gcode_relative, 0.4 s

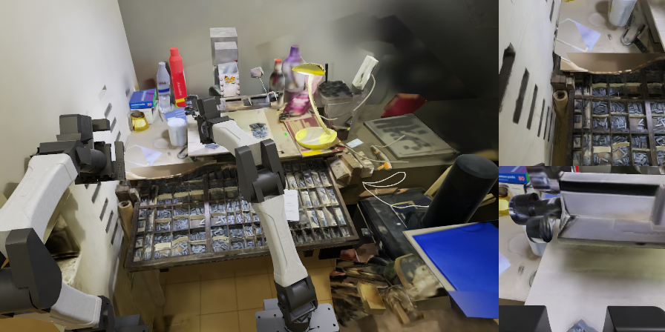R 601 -35 161, 85 14 -51, 16 -99 0, 11. L 339 234 226, 74 1 -67, 2 -100 1, 73. Camera -321 -75 776, 77 -9 -63, -12 -99 0

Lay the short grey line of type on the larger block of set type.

T1 G91 G1 X0.2 Y-0.6 Z0.7 A0.0 B0.0 C0.0 S0.0
